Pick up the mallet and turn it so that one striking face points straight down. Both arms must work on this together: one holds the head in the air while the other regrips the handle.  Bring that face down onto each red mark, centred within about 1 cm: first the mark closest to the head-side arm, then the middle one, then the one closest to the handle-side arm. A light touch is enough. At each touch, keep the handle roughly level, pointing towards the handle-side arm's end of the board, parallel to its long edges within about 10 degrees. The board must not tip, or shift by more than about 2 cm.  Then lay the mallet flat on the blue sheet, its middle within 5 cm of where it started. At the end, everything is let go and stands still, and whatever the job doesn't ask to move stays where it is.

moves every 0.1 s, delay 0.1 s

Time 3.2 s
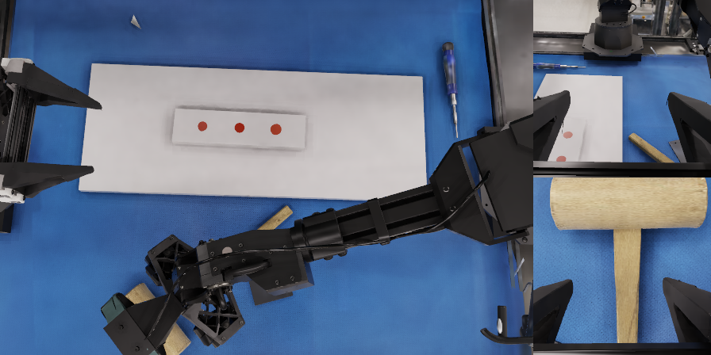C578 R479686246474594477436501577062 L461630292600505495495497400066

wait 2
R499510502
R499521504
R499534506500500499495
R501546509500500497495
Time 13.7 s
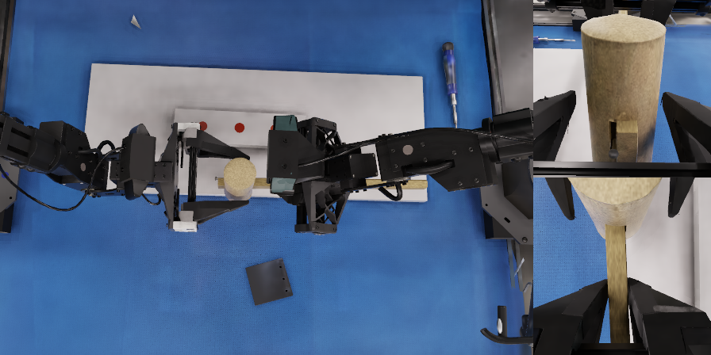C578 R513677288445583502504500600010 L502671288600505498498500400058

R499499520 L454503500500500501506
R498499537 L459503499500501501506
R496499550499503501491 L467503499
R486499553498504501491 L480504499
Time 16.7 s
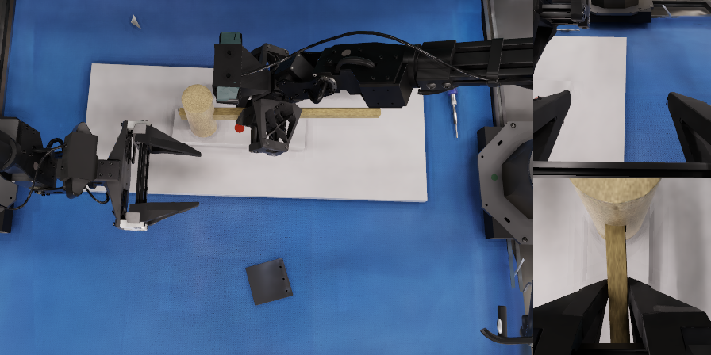C578 R498682315446584501502500600010 L485671289600505498498501400066

R501505499499500499491
R502506499
R502506498499500498491
R502506499
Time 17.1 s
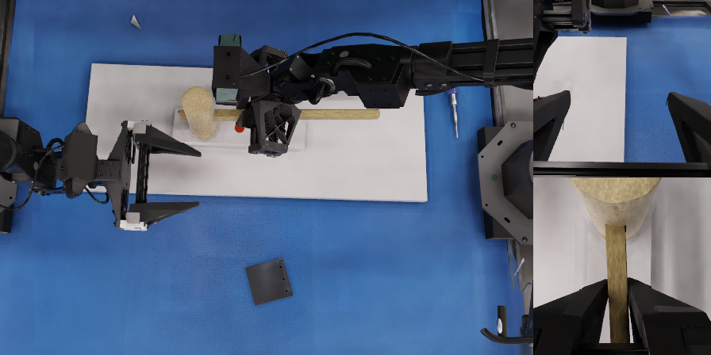C578 R498683315447585501502501600010 L485671289600505498498501400066

R502506499
R503508499500500498491
R503509499
R500500500500500500491
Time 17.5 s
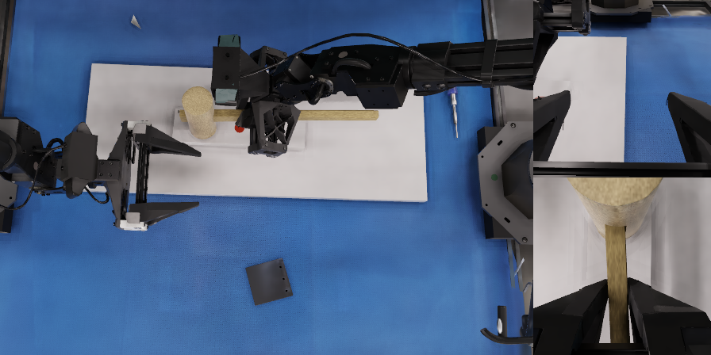C578 R498683315447585501502501600010 L485671289600505498498501400066

R500500500
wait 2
R500491499
R500483499
R512478499501501500491
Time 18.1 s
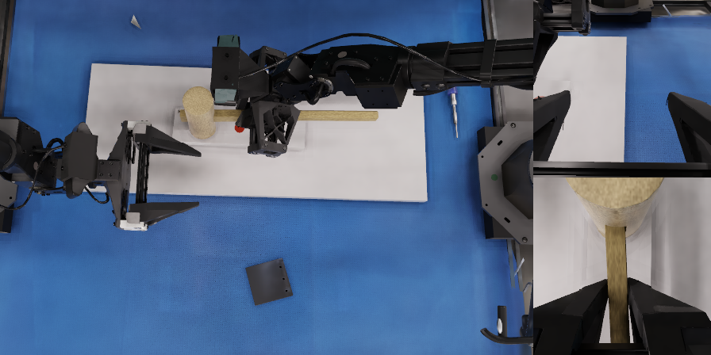C578 R498683315448585500502501600010 L485671289600505498498501400066

R522474498
R533480497502502501491
R540491496502503499491
R532501498501503499491
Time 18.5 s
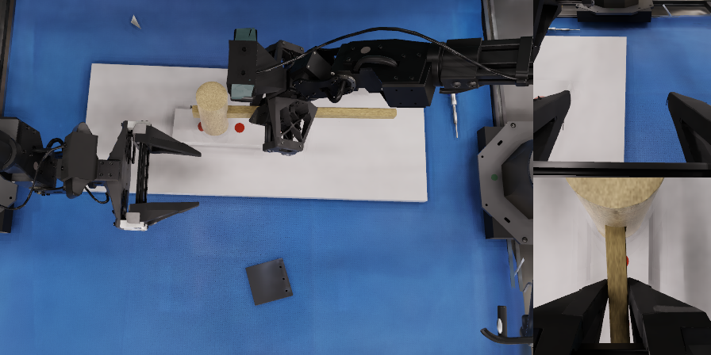C578 R505677315448585502504500600010 L485671289600505498498501400066

R521507498
R512506499
R507502500
R505499500
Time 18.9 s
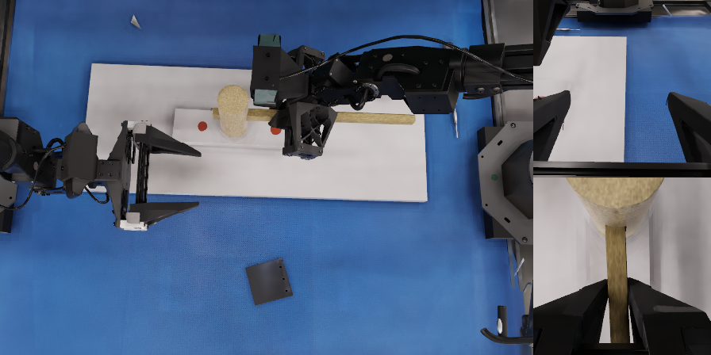C578 R511679314449586504506499600010 L485671289600505498498501400066

R505498500
R505498500
R505498500
R504499501
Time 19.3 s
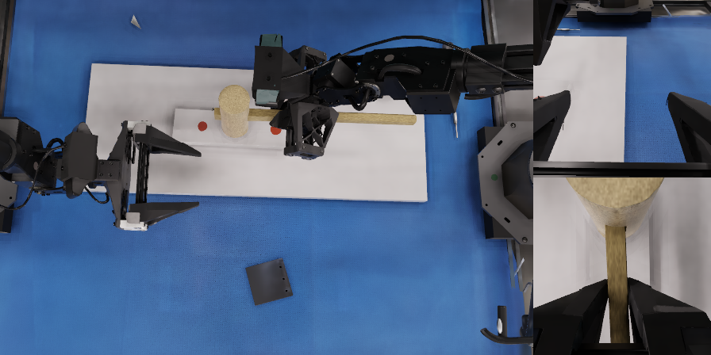C578 R511679314449586504506499600010 L485671289600505498498501400066

R502499500
hold
hold
hold
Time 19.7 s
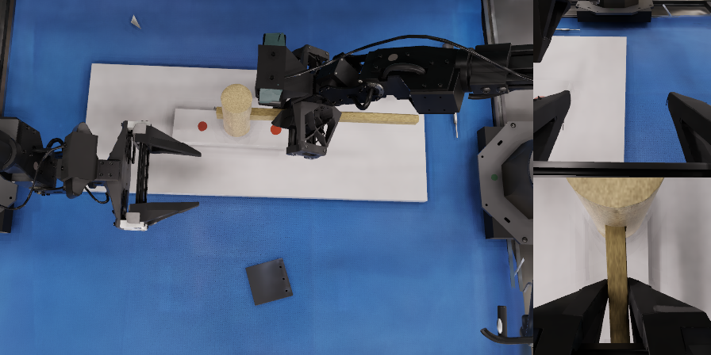C578 R512679314448586504506499600010 L485671289600505498498501400066

hold
R500503500
R501506499500500499491
R501508499
R502511499500500497491
R501511499499500497491
R502512498499500496491
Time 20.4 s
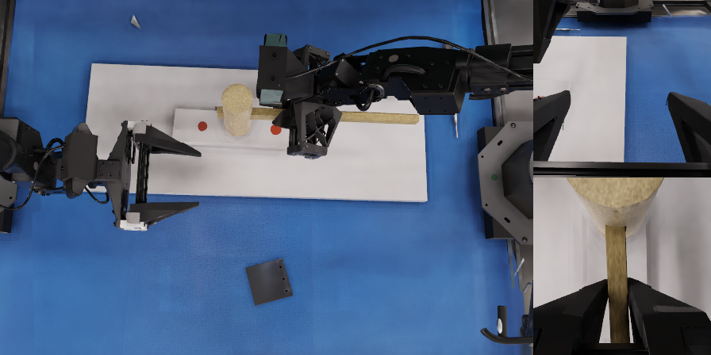C578 R512679315448586505506498600010 L485671289600505498498501400066

R501512498499500497491
R501512498499500497491
R501513498499500497491
R501513498499500497491
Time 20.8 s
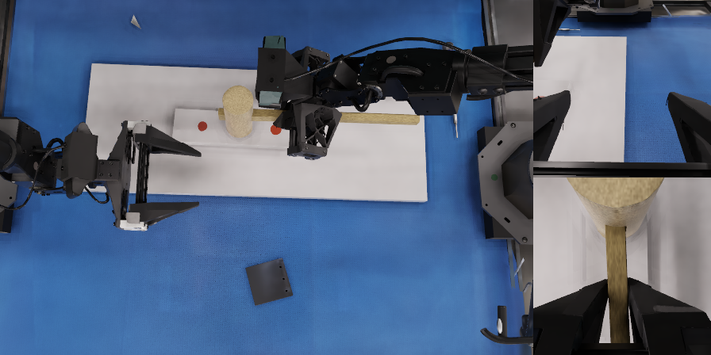C578 R513681315450586504506499600010 L485671289600505498498501400066

R501513498499500497491
R501513498499500497491
R501513498499500497491
R501513498499500497491
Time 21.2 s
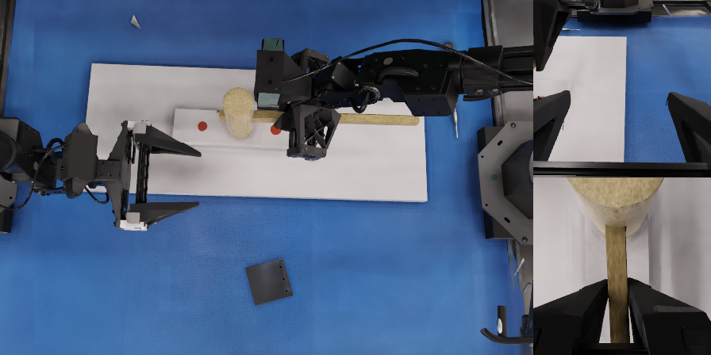C578 R513682315451587504506499600010 L485671289600505498498501400066

R501513498499500497491
R502514498498500496491
R500500500500500500491
R500500500
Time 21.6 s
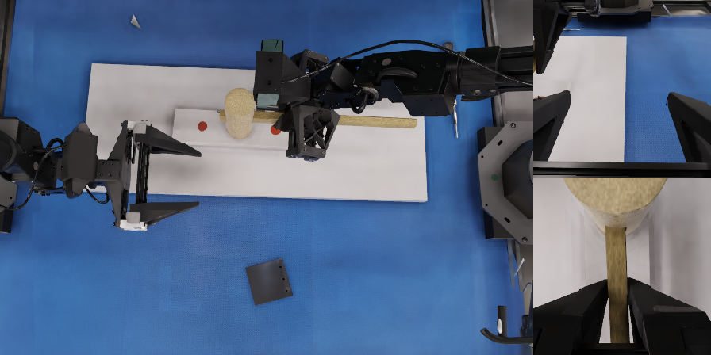C578 R513683315451587504507499600010 L485671289600505498498501400066

hold
hold
hold
R501492499
